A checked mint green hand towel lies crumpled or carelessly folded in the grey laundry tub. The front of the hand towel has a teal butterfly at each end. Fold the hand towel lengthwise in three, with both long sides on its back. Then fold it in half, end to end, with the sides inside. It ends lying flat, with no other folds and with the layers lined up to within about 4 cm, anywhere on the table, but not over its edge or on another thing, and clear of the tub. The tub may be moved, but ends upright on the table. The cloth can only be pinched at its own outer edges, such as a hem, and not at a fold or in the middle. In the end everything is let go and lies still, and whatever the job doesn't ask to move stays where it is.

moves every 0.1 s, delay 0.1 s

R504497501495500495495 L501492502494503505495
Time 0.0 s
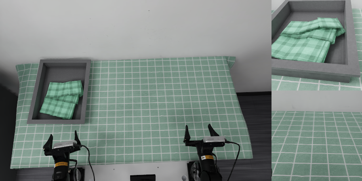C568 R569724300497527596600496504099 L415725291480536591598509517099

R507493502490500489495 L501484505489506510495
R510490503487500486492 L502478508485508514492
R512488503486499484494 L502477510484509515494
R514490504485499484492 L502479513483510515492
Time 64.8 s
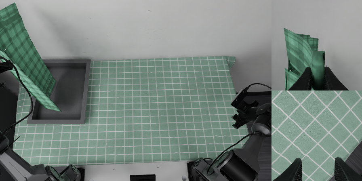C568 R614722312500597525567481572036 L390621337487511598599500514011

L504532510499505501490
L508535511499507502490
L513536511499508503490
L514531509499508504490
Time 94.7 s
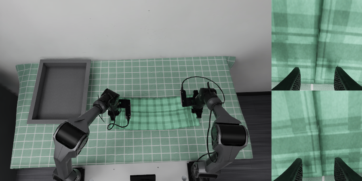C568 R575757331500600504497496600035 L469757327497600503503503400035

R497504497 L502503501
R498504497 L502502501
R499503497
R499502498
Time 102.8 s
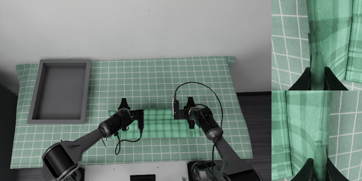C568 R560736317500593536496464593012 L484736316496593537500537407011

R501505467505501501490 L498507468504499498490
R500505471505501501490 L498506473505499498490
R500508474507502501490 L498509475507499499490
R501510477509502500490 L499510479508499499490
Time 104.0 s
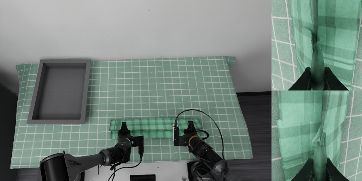C568 R561747297499587550495450587012 L484746296496586551501551414011

R502502496505502501490 L499504497505500499490
R502503495505502501490 L499504497505500500490
R503501496504502501490 L499502498504500500490
R504500498503503501490
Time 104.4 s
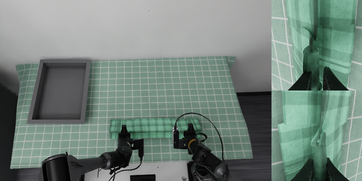C568 R560748296498584554495446584012 L484748295497584554501554416011

R504499499502503500490 L499499502
R504498500501503500490 L499499502
R504497500501503500490 L499499502
R505497501 L499499502
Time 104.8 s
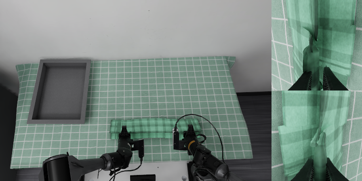C568 R560748296497584555496445584012 L484748295497584555501555416011

R504497501 L499499502
R503498500
R502499500
hold
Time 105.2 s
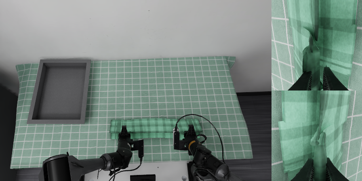C568 R561748296499584555496445584012 L484748295497583555501555417011

hold
hold
R499499501501500501525 L500499500500499500525
R499499501501500501525 L500499500500499500525
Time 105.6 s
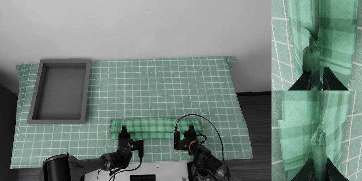C568 R561748296499584555497445584018 L484748295497583555501555417018

R499499501500500500518 L500499500500499500517
R500500500
hold
hold
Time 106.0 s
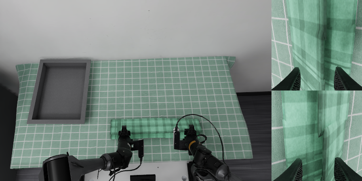C568 R561748296499584555497445583035 L484748295497583555501555417035

hold
R500486502494500500500 L499482501493499500500
R499482502493500500500 L499483501493500500500
R497470501486499501500 L498470501487501500500
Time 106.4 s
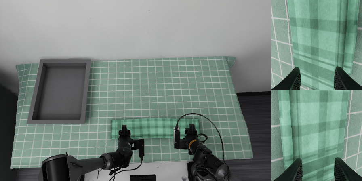C568 R561745297500586552498448585035 L484745295497586552502552414035

R490470500484503502500 L490468502486497498500
R482471501483504503500 L484465503486494497500
R471484501486511505500 L472474503490489494500
R464495501488515505500 L464482504495485492500
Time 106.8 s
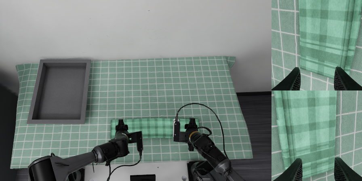C568 R557735298500592538505462592035 L480734297497592539511539409035

R459502502490520506500 L460488504498482491500
R457504503492522506500 L457491504500481491500
R471503503495515504500 L470495503500486494500
R471503503495515504500 L471495503500486493500
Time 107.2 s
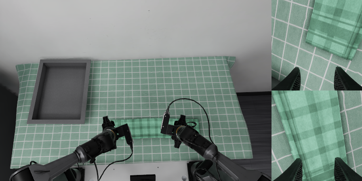C568 R543736298502596528527472592035 L466730298498592539532538413035

R466504503494517504500 L467494504500484492500
R472504501495514503500 L474496502500487493500
R469504501495515504500 L473495503501486492500
R465504501494517505500 L469494504501484491500
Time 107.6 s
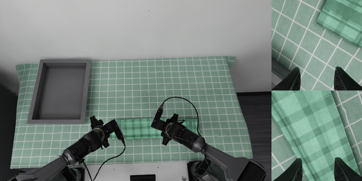C568 R533736299502597523544478587035 L455728298498592539551535421035

R472503502495513504500 L476495503501488493500
R470504501495515504500 L475494504501488493500
R465505501494517504500 L470493505502486492500
R472504501495513503500 L476495504502489493500
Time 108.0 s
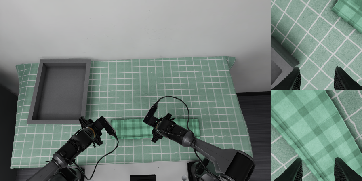C568 R523737300501598519558484580035 L446726299498592540565531431035

R470504501495514504500 L474495504502488492500
R465505501494516504500 L470493506502486491500
R472504501495513503500 L477494505502489493500
R470504501494515504500 L476494506502489493500
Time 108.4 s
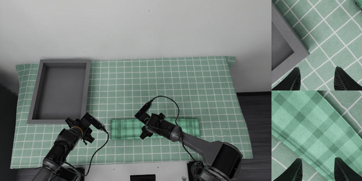C568 R513738301500599514571490570035 L436724300498592540578526443035

R465504501493517504500 L471493506503486492500
R472504500495513503500 L477494505503489493500
R470505500495514504500 L475493506503488493500
R465505500494516504500 L470492507502486492500
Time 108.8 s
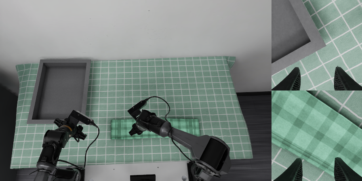C568 R503738301497600509581497558035 L427723300499591541588521457035

R472504500495513503500 L476493506502489494500
R470504500494515504500 L475491506503489493500
R466505501493517504500 L470491507502486492500
R472504501495513504500 L476493506502489494500
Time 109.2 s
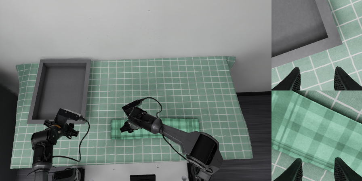C568 R493739302494600505591503542035 L417720301499590543595514473035

R472504499495513504500 L476493506502489494500
R472504499495512503500 L476495506501489494500
R471504500495513503500 L475494506501489494500
R481504499496509502500 L484496505501493496500
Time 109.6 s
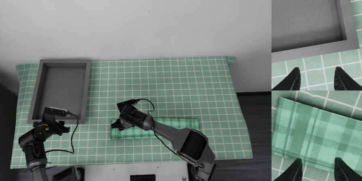C568 R483740303490600502596509528035 L408718302498590544599508488035

R485504498496507502500 L487497504501494496500
R486503499497506501500 L488498504501494496500
R485503499497506501500 L487497504501495497500
R487503498497505501500 L489497504501496497500
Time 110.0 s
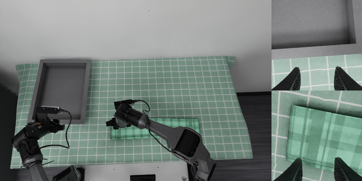C568 R478741303489599501597511520035 L404717303499590544600504496035

R489503498497505501500 L490497504501496498500
R490503498497504501500 L491498504501496498500
R490503498498504501500 L491498504501496498500
R489503498498504501500 L491498503501497497500
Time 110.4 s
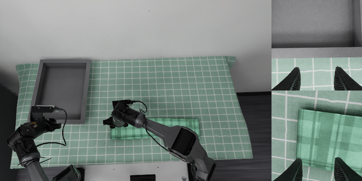C568 R475741303487599499598513514035 L401716303498590544600502500035

R492503498498503501500 L493498503501498498500
R495502497 L497499503
R497502497 L499499503
R498502498 L499500502
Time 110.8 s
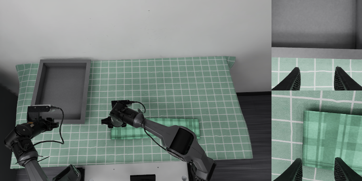C568 R473741303486599499598514511035 L400716303498589545600500503035

R498502497 L500500502
R499502497 L500500502
R499502498 L499500502
R499501499
hold
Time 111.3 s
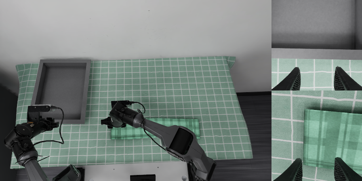C568 R473742303486599498598514510035 L400716304499589545600500502035

hold
hold
R492513499502502496500
R485523499503504493500
R483528498504505492500
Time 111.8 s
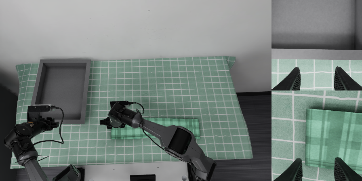C568 R470745302489599498599512509035 L400716304499589545600500502035

R491520500504503493500
R495516503504503494500
R496514504504503495500
R496514505504503495500
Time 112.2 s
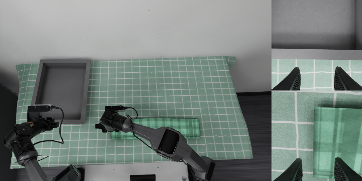C568 R466752301496600502600504505035 L400716304499589545600500502035

R498513504503502495500
R499509503503501497500
R500507503503501497500
R501507504503501498500
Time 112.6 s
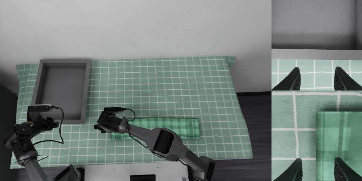C568 R465755301499600504600501504035 L400716304499589545600500502035

R501508505502501498500
R502508505502501498500
R501508505502501498500
R501505505503501499465
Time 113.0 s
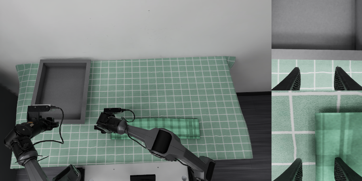C568 R466758301501600504600499503035 L400716304499589545600500502035

R501503505503500499465
R500503504502500499480
R502503504502500499489
R502503504502500499489
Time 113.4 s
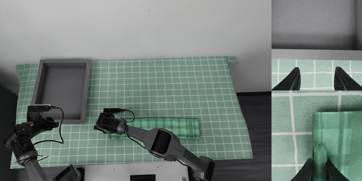C568 R465758301501600505600499502012 L400716304499589545600500502035

R502503504502500499489
R502503504
R502503503
R501503501
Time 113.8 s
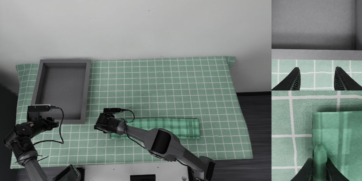C568 R466758302502600507600498503012 L400716304499589545600500502035

R501503500
R501502500
R501502500
R501502499
R500502499
hold
R504486499497499507490
R508470499495499513490
R515455500494499517490
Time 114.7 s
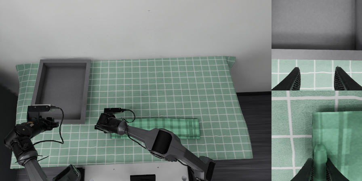C568 R469756301497600503600503503012 L400716304499589545600500502035

R516441501495500521490
R520433502498500521490
R525432501500500520490
R530432500501500519490
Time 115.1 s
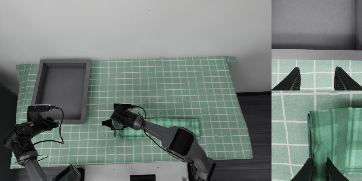C568 R476741301481598499598519502012 L400716304499589545600500502035

R533432499502500518490
R537435498503499516490
R540437497504499515490
R545441494505499512490
